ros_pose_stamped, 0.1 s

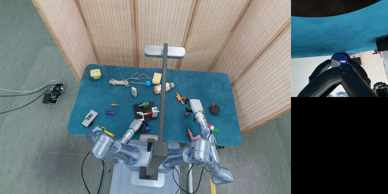R 396 -243 179, 16 74 -66, 93 12 36, 23, tips -30 99 109, -51 118 133, -52 87 95, -55 85 65, -70 83 53. L 247 37 22, -13 -90 -42, 97 -21 15, 35, tips 22 98 118, 45 123 139, 38 76 82, 48 74 63, 62 70 51. Camera -155 32 1297, 47 2 -88, 8 -100 2
right_pose: {position: {x: 0.3957, y: -0.2428, z: 0.1792}, orientation: {x: -0.546, y: -0.728, z: -0.375, w: 0.173}}
right_gripper: {position: 0.0234}
right_thumb: {thumb_x: -0.0297, thumb_y: 0.0994, thumb_z: 0.1089}
right_index: {index_x: -0.0510, index_y: 0.1178, index_z: 0.1330}
right_middle: {middle_x: -0.0525, middle_y: 0.0869, middle_z: 0.0950}
right_ring: {ring_x: -0.0551, ring_y: 0.0847, ring_z: 0.0648}
right_little: {little_x: -0.0704, little_y: 0.0828, little_z: 0.0531}
left_pose: {position: {x: 0.2466, y: 0.0374, z: 0.0223}, orientation: {x: 0.681, y: 0.497, z: -0.376, w: 0.386}}
left_gripper: {position: 0.0354}
left_thumb: {thumb_x: 0.0222, thumb_y: 0.0983, thumb_z: 0.1180}
left_index: {index_x: 0.0447, index_y: 0.1232, index_z: 0.1391}
left_middle: {middle_x: 0.0382, middle_y: 0.0760, middle_z: 0.0824}
left_ring: {ring_x: 0.0483, ring_y: 0.0745, ring_z: 0.0633}
left_little: {little_x: 0.0623, little_y: 0.0700, little_z: 0.0512}

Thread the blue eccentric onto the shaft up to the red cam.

right_pose: {position: {x: 0.3957, y: -0.2428, z: 0.1793}, orientation: {x: -0.547, y: -0.728, z: -0.375, w: 0.173}}
right_gripper: {position: 0.0292}
right_thumb: {thumb_x: -0.0295, thumb_y: 0.0996, thumb_z: 0.1085}
right_index: {index_x: -0.0509, index_y: 0.1173, index_z: 0.1328}
left_pose: {position: {x: 0.2466, y: 0.0376, z: 0.0223}, orientation: {x: 0.680, y: 0.497, z: -0.376, w: 0.386}}
left_gripper: {position: 0.0000}
left_little: {little_x: 0.0623, little_y: 0.0700, little_z: 0.0511}
